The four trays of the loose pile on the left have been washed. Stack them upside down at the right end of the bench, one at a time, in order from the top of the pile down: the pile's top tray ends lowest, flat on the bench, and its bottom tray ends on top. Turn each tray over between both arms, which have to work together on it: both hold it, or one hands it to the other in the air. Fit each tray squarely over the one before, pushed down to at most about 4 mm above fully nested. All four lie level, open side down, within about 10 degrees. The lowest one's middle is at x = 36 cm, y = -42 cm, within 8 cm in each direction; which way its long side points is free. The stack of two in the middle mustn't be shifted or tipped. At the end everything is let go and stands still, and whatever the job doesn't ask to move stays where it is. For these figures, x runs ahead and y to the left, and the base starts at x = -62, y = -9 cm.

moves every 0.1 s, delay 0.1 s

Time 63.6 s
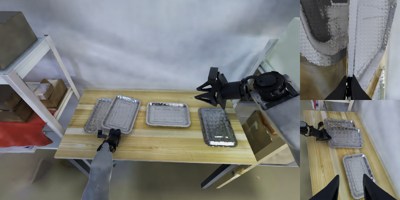C548 R546601349430557543533472590032e637623248 L452713374511551585523415548006e462651225 E500549

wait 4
L500491501502501500495
L501482501503501499495
L501476501505501500495
L502475500505502500495
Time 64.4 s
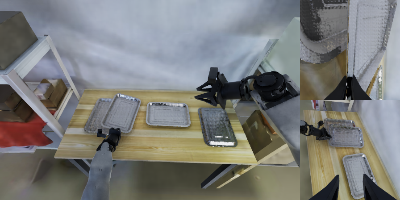C548 R546601349430557543533472590032e637623248 L452707374512548587524414545006e462651223 E500549

L506477497507505503495
L508477495510508506495
L510476493512511508495
L510475492513512509495
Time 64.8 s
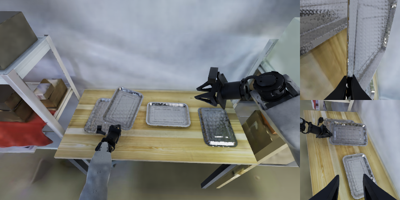C548 R546601349430557543533472590032e637623248 L455697374517538591533411531006e458651219 E500549

L511472491516513510495
L513469491518513510495
L515467490520513510495
L515467490520513510495
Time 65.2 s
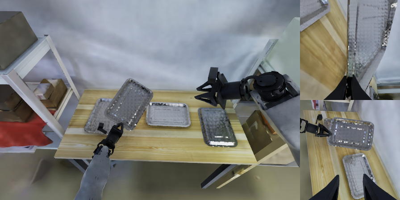C548 R546601349430557543533472590032e637623248 L462685370531518593549413501006e450651214 E500549

L516470489521513509495
L516471490522512508495
L517472490523512506495
L518476489523512505495
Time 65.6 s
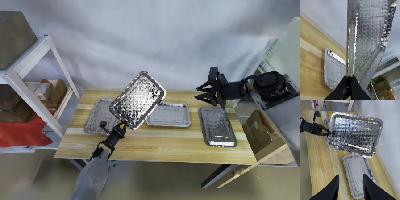C548 R546601349430557543533472590032e637623248 L471673365548494588555424465006e442649213 E500549

L519478490523511504495
L519478491524510503495
L521481491524510500495
L523485490524510499495
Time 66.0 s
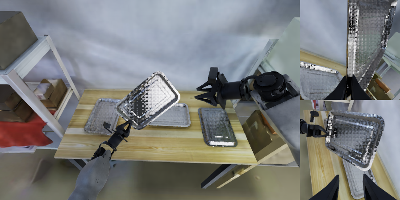C548 R546601349430557543533472590032e637623248 L480664359563469571549445432006e441649217 E500549

L522491492521508498495
L522493493519507497495
L518496496515505496495
L514498497513504496495e522503520
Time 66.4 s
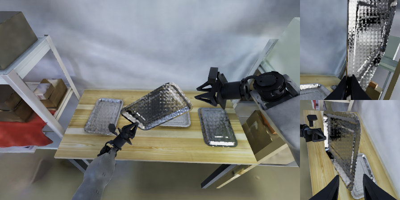C548 R546601349430557543533472590032e637623248 L489661354570450551539466414006e445649225 E500549

L507499501506501497495
L503500503
L499500503
L497500502
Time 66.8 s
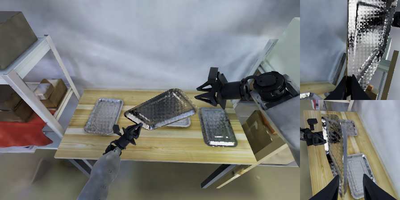C548 R546601349430557543533472590032e637623248 L492661354569445547536470412006e450649228 E500549

L498500502
L499500501
hold
hold
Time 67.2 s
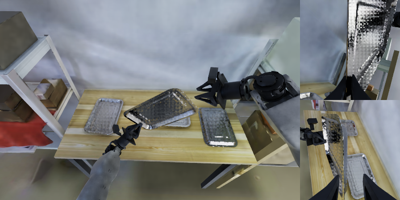C548 R546601349430557543533472590032e637623248 L492660354569445547537470412006e449649228 E500549

L499502500
L499502500
L499502500
L500502500
L500502500
L500503500
L500503500
L500502500
L500502500
L500502500
L500502500
L500502500
L500502500
L500502500
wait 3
R491509501501501500500
R482516502501502499500
R479519502501502499493
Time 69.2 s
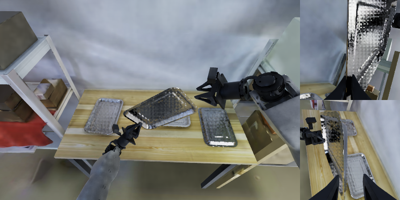C548 R544603351432557546535470589032e636624248 L491660355569445548537470412006e449649228 E500549

R479516501500501500493
R486511506501501500489
R488510507500500500494
R493507506
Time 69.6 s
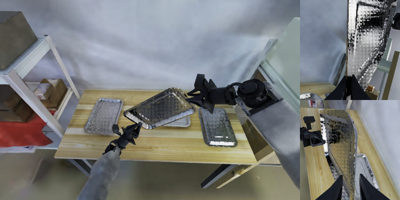C548 R538608351432558545535471589021e632627248 L491660355569445548537470412006e449649228 E500549

R497501504
R500500502
hold
hold
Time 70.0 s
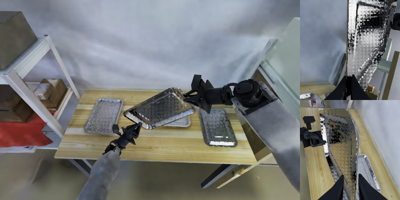C548 R537609352432558545535471589020e630627249 L491660355569445548537470412006e449649228 E500549

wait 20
R497504503
R494506505
R495505504500500500480
R496503500500500501480
R499502500500500500492
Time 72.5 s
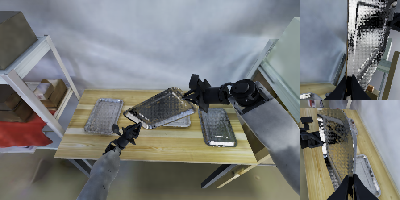C548 R535610353432557546535471589007e629628250 L491660355569445548537470412006e449649228 E500549

R499503499500500500493
R500503499500500500494
R500503498500499500494
R500502499 L500502500501501500520
R500502499 L500502500500501500520
R499502499 L500502501500500500516
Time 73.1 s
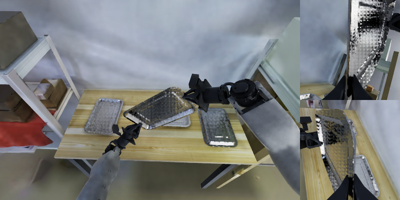C548 R536610354433557547535469588006e629628250 L491660354569444546536471411022e449649228 E500549

R499503499 L500502501
L501503499
L500503499
L500503500
